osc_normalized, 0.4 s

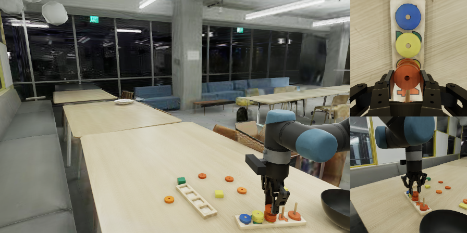R 435 -96 65, 0 -1 -100, 77 -64 1, 34. Camera 188 569 509, 70 -68 -23, -70 -71 -1

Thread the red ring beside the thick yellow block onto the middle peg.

[0.002, -0.001, -0.003, 0.000, 0.000, 0.000, 1.00]
